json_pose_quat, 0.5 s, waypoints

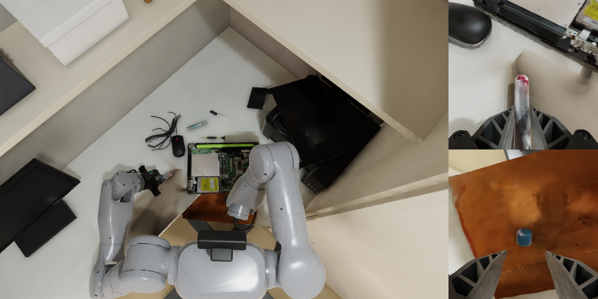R 228 -75 -36, 16 -4 -99, 27 96 1, 39. L 311 275 28, 32 -43 -84, -80 -60 -1, 15. Camera 67 0 1232, 31 1 -95, 4 -100 1
{"right": {"position": [0.228, -0.075, -0.036], "rotation": [0.083, 0.134, 0.987, -0.009], "gripper": 0.039}, "left": {"position": [0.311, 0.275, 0.028], "rotation": [0.123, 0.857, -0.433, 0.250], "gripper": 0.015}}

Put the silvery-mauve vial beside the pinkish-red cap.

{"right": {"position": [0.229, -0.076, -0.036], "rotation": [0.084, 0.133, 0.987, -0.009], "gripper": 0.038}, "left": {"position": [0.311, 0.274, 0.016], "rotation": [0.124, 0.857, -0.433, 0.249], "gripper": 0.038}}
